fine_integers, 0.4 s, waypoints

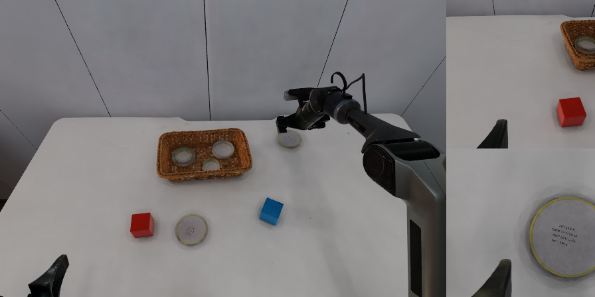R 579 -255 95, 43 4 -90, 10 -100 1, 99. L 117 301 304, 87 -2 -50, -2 -100 0, 100. Camera 5 16 688, 64 -3 -77, -5 -100 0
57864,-25464,9525,-30450,-1532,-6991,9887,11668,30064,30437,27076,-206,15729,9960

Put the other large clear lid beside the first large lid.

58285,-26356,7867,-30393,-1089,-6878,9960,11674,30054,30442,27070,-204,15728,9960
